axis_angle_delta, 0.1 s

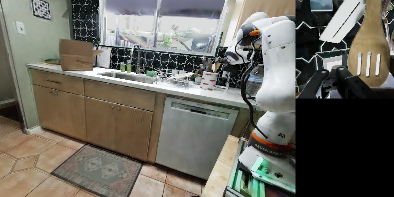R 725 440 275, 66 73 -20, -73 68 8, 62. Camera -715 111 284, 73 59 -33, 65 -75 10

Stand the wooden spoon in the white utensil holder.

position: 1.2 0.4 -1.1; rotation: 0.10 -0.86 -0.50 1.1; gripper: 2.2
